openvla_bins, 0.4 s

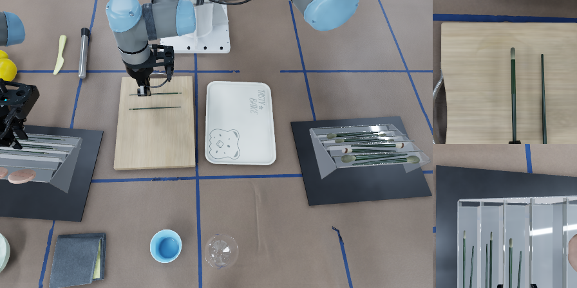R -517 -8 732, -7 63 77, -4 77 -63, 32. L -220 -164 886, -6 41 91, 8 91 -40, 3. Camera 808, 6 -41 -91

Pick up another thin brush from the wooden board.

136 127 128 131 136 133 93 128 128 128 128 128 128 1
